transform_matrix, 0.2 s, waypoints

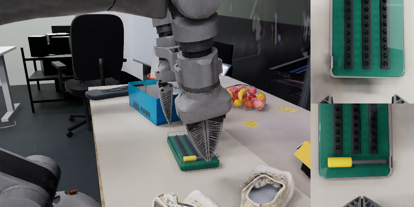R 556 -249 63, 20 15 -97, 98 3 21, 0. L 550 -41 62, 16 -13 -98, -99 -4 -15, 62. Camera 372 -697 358, 14 93 -35, 99 -15 0
right matrix: -0.060 0.977 0.204 0.556 0.988 0.029 0.151 -0.249 0.142 0.211 -0.967 0.063; gripper: 0.000
left matrix: 0.016 -0.988 0.155 0.550 -0.990 -0.037 -0.133 -0.041 0.137 -0.152 -0.979 0.062; gripper: 0.062

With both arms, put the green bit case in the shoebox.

right matrix: -0.059 0.977 0.206 0.556 0.988 0.028 0.151 -0.248 0.142 0.213 -0.967 0.051
left matrix: 0.015 -0.986 0.164 0.550 -0.990 -0.037 -0.135 -0.041 0.139 -0.160 -0.977 0.050; gripper: 0.022
